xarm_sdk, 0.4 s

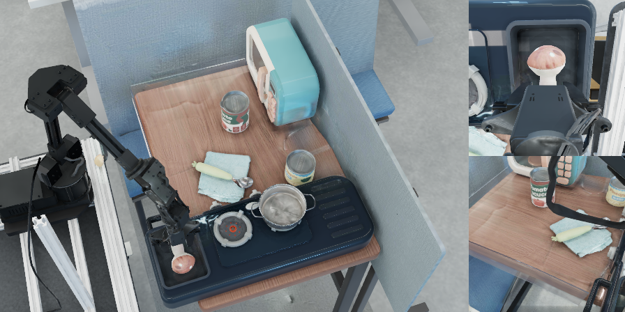R 189 -224 67, 1 -12 -99, -100 0 -1, 35. Camera 143 -790 1281, 15 51 -85, 95 -30 -1
arm.set_servo_cartesian([188.8, -223.7, 67.5, -179.5, -6.9, -90.0])
arm.set_gripper_position(594)

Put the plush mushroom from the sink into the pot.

arm.set_servo_cartesian([188.4, -221.0, 32.7, -180.2, -6.2, -89.0])
arm.set_gripper_position(557)
